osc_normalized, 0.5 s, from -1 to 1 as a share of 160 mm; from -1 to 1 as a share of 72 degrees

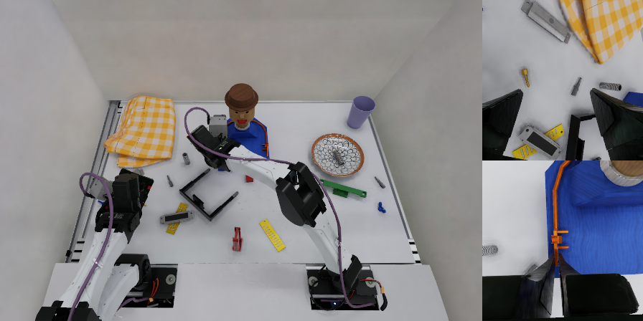R 425 84 92, 77 1 -64, 2 -100 0, 4. L 255 346 103, 68 43 -59, 73 -45 52, 96. Camera -139 -17 935, 53 2 -85, 1 -100 -2

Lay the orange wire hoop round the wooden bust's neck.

[0.000, 0.002, 0.001, 0.000, 0.000, 0.000, 1.00, 0.000, 0.000, 0.000, 0.000, 0.000, 0.000, -1.00]
